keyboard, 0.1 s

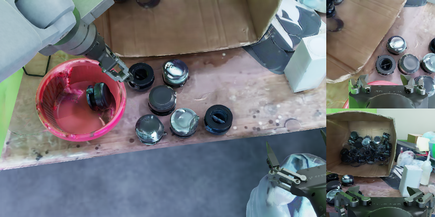R 241 816 329, -21 28 94, 98 0 22, 103. L -88 870 507, 33 92 20, 59 -4 -80, 73. Camera 967, 0 90 43, 100 0 0

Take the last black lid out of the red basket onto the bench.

L> a7 r8 s7 k1 q5 l1
